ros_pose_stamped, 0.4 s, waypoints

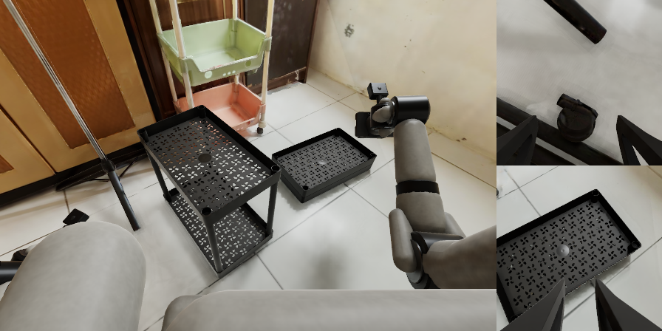R 658 -280 289, 71 -3 -71, -4 -100 0, 26. L 393 508 72, 54 -27 -79, -43 -90 1, 67. Base. Camera 65 60 741, 70 0 -71, 0 -100 0
right_pose: {position: {x: 0.6580, y: -0.2800, z: 0.2893}, orientation: {x: 0.923, y: -0.017, z: 0.384, w: 0.009}}
right_gripper: {position: 0.0260}
left_pose: {position: {x: 0.3928, y: 0.5082, z: 0.0723}, orientation: {x: 0.924, y: -0.208, z: 0.312, w: 0.078}}
left_gripper: {position: 0.0671}
base: {forward: 0.0000, left: 0.0000, turn_left: 0.000}

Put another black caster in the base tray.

right_pose: {position: {x: 0.6581, y: -0.2798, z: 0.2894}, orientation: {x: 0.923, y: -0.017, z: 0.384, w: 0.008}}
right_gripper: {position: 0.0274}
left_pose: {position: {x: 0.3923, y: 0.5082, z: 0.0321}, orientation: {x: 0.924, y: -0.205, z: 0.314, w: 0.079}}
left_gripper: {position: 0.0628}
